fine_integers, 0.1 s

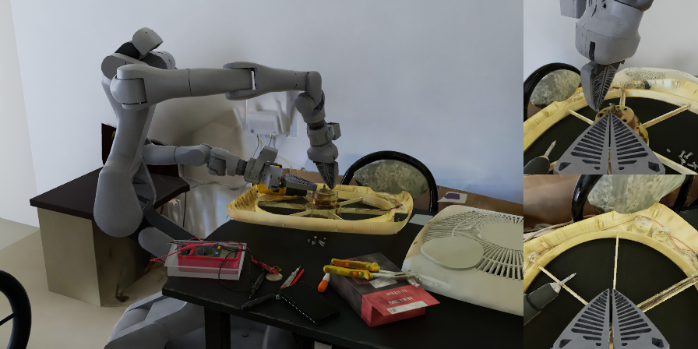R 585 156 121, 24 23 -94, 83 -56 8, 1. L 521 121 124, 97 1 -25, 1 -100 0, 0. Camera 549 -1764 855, -10 93 -34, 99 11 0
58538,15601,12121,-26544,-14350,-5002,96,52087,12092,12384,-24759,-74,-19256,0

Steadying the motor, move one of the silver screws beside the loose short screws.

58538,15602,12121,-26543,-14350,-5002,0,51891,12095,11722,-24932,-44,-19082,0
